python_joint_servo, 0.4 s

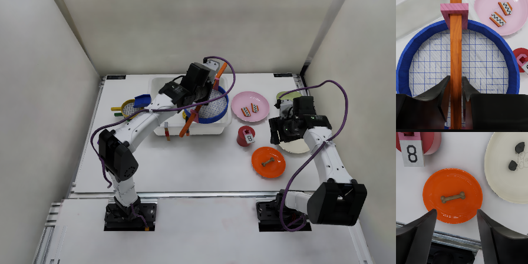R joints -3 68 58 -53 -10 -16, 255 -298 157, 46 14 -88, 26 -97 -2, 55. L joints -41 103 104 -39 -10 -9, 386 -1 271, 70 -38 -61, -47 -88 1, 14. Camera -201 36 959, 52 0 -85, -1 -100 0
right.servo_j([-0.061, 1.192, 1.010, -0.925, -0.178, -0.273])
right.gripper.move(0.055)
left.servo_j([-0.714, 1.800, 1.807, -0.682, -0.173, -0.149])
left.gripper.move(0.014)

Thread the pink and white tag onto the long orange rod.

right.servo_j([0.081, 1.251, 0.998, -0.815, -0.110, -0.125])
right.gripper.move(0.056)
left.servo_j([-0.651, 2.003, 2.016, -0.716, -0.343, -0.271])
left.gripper.move(0.000)
